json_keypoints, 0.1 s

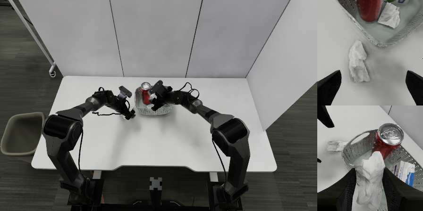R 417 21 161, 46 56 -69, 83 -54 11, 38. L 381 165 97, 28 -27 -92, -65 -76 3, 99. Camera -146 -15 959, 55 1 -84, 3 -100 1
{"right": {"points": [361.8, -46.0, 244.1, 392.5, 37.0, 158.1, 440.8, 5.6, 164.6]}, "left": {"points": [347.4, 196.6, 207.4, 342.3, 119.4, 98.2, 419.0, 209.9, 95.1]}}

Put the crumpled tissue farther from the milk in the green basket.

{"right": {"points": [373.2, -42.1, 246.3, 423.9, 35.2, 169.1, 440.6, 24.5, 172.0]}, "left": {"points": [368.0, 198.3, 199.0, 362.8, 120.3, 90.1, 445.5, 206.9, 90.0]}}
